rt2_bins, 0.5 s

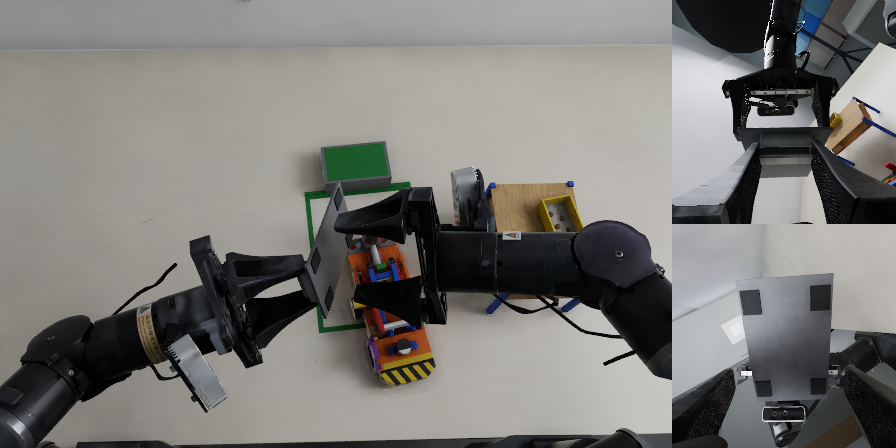R 197 -25 325, 15 95 -28, -44 -19 -88, 92. L 173 36 320, 29 -96 6, -44 -19 -88, 42. Camera 3 3 850, 41 -1 -91, -2 -100 0

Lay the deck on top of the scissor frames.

0 129 132 127 125 124 128 19 128 128 128 128 128 128 255
